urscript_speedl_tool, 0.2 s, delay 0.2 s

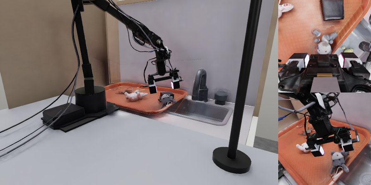R 94 179 655, 19 98 0, 98 -19 5, 56. Camera 257, 0 29 96, 100 1 0

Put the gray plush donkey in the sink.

speedl(in_tool([-0.008, -0.005, 0.093, 0.02, -0.02, -0.01]), a=5)
rq_move(0)
